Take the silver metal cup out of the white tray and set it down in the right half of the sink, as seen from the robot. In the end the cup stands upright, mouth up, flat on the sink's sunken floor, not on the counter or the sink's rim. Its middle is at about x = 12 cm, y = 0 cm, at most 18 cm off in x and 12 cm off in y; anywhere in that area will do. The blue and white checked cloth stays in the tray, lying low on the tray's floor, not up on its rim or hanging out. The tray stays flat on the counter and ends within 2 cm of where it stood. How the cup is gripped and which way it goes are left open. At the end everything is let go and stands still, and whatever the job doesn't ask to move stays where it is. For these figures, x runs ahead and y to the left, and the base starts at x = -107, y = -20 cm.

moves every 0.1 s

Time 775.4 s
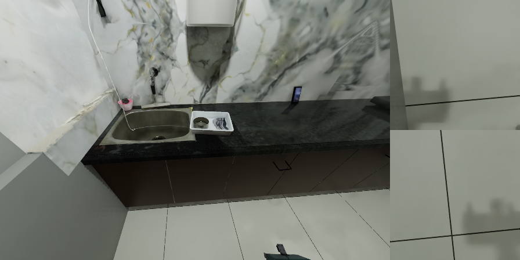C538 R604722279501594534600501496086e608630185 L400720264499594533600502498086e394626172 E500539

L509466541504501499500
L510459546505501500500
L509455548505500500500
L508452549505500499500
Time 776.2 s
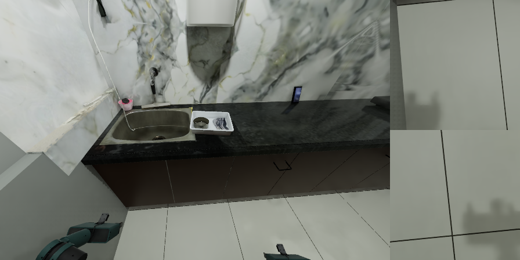C538 R603722279500594534600501496086e608630185 L405680304499588547600502498086e395634199 E500539

L506442540505500499500
L505441538505500499500
L504441536506501500500
L504439533505500500500
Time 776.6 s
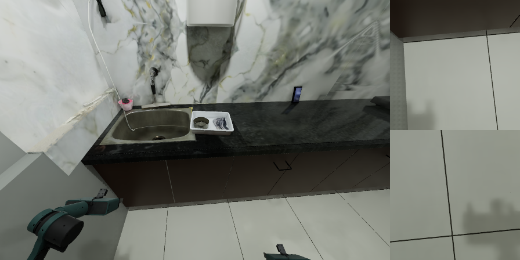C538 R603722279500594534600501496086e608630185 L406655320500584554600501499086e396633220 E500539

L503437530505500499500
L503436529506501499500
L502434527506500500500
L501435522505500500500
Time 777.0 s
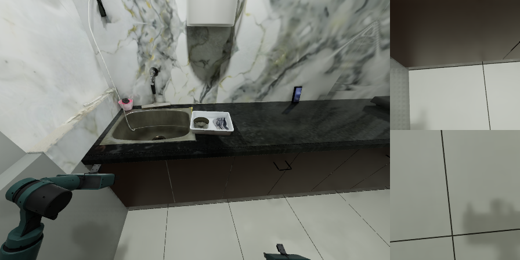C538 R603722279500594534600501496086e608630185 L406627332500580560600501499086e398627243 E500539

L500434519505501499500
L500434517505501499500
L500442514505500500500
L500453509504500500500
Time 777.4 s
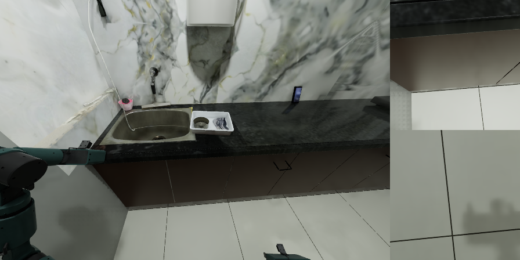C538 R603722279500594534600501496086e608630185 L405601338501575566600500499086e399615262 E500539

L500468506
L501479504
L502491501
L502499499
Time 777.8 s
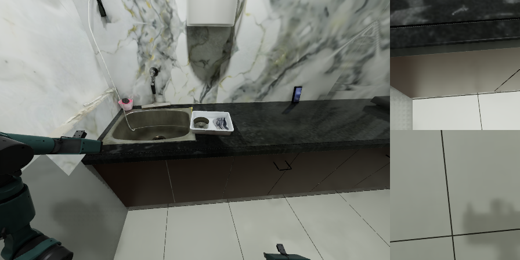C538 R603722279500594534600501496086e608630185 L405593340501574567600499499086e400609268 E500539

L502502498
L502502499
L502502499
L502501499
hold
B505500494
B510500489
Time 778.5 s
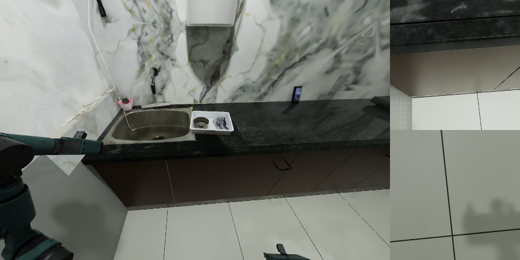C538 R603722279500594534600501496086e608630185 L405593340501574567600499499086e400609268 E500539

B515500484
B518501482
B519501481
B519501481
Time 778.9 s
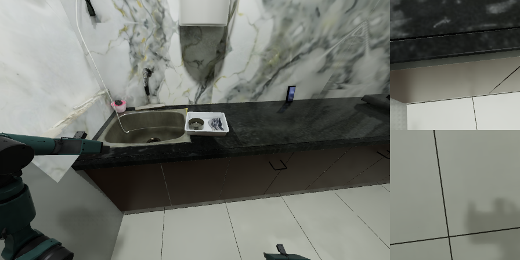C538 R603722279500594534600501496086e608630185 L405593340501574567600499499086e400609268 E500539

B518501481
B518501481
B518501481
B518501481
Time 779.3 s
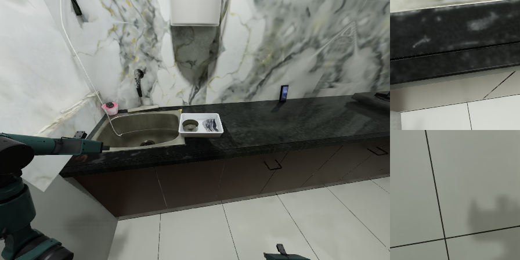C538 R603722279500594534600501496086e608630185 L405593340501574567600499499086e400609268 E500539

B519501481
B519501481
B519501481
B519501481
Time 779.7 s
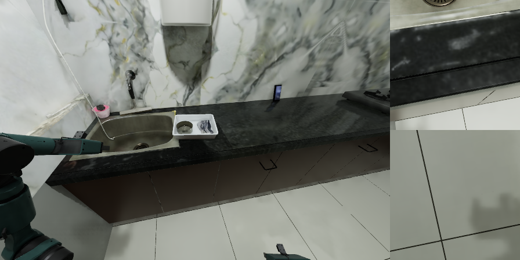C538 R603722279500594534600501496086e608630185 L405593340501574567600499499086e400609268 E500539

B518501481
B518500481
B518500481
B518500481
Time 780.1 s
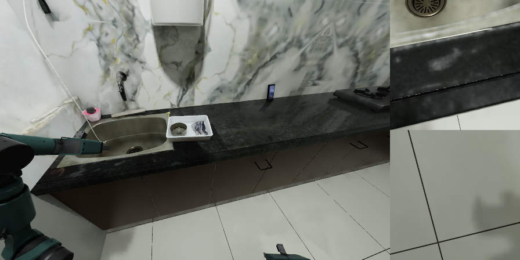C538 R603722279500594534600501496086e608630185 L405593340501574567600499499086e400609268 E500539

B519500481
B519500481
B519500481
B519500481
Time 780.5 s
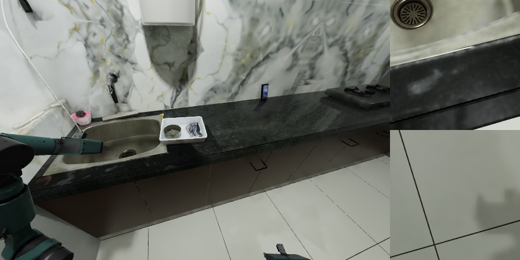C538 R603722279500594534600501496086e608630185 L405593340501574567600499499086e400609268 E500539

B518500481
B518500481
B518500481
B519501481
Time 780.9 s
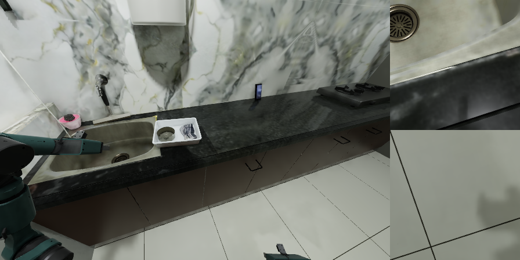C538 R603722279500594534600501496086e608630185 L405593340501574567600499499086e400609268 E500539

B519501481
B519501481
B519500481
B519500481
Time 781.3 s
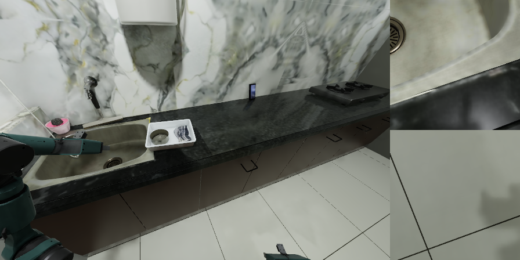C538 R603722279500594534600501496086e608630185 L405593340501574567600499499086e400609268 E500539

B519500481
B518500481
B518500481
B518500481
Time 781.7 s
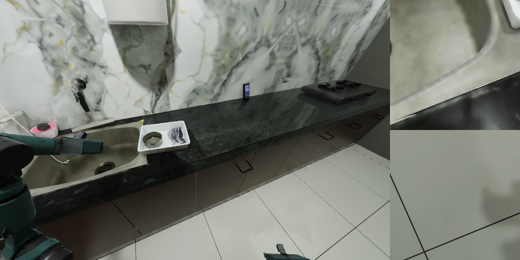C538 R603722279500594534600501496086e608630185 L405593340501574567600499499086e400609268 E500539

B519500481
B519501481
B519501481
B519501481
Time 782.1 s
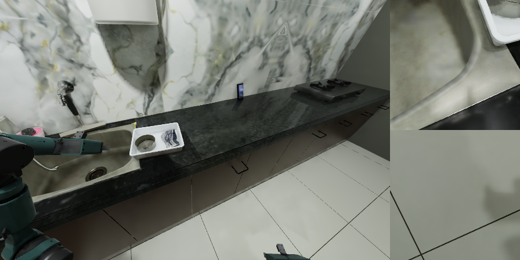C538 R603722279500594534600501496086e608630185 L405593340501574567600499499086e400609268 E500539

B518500481
B518500481
B518500481
B519501481
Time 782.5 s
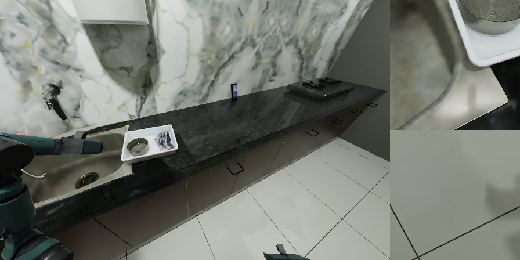C538 R603722279500594534600501496086e608630185 L405593340501574567600499499086e400609268 E500539

B519501481
B519501481
B519500481
B519500481
